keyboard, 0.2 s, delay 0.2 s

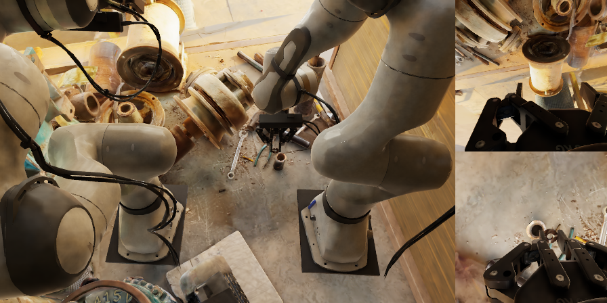R 138 939 557, 4 93 -38, -100 6 5, 23. L -277 508 683, 2 88 48, -100 -1 7, 88. Camera 1049, -2 86 50, 100 3 0

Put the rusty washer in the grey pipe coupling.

R> d4 w3 k1 q1 x23
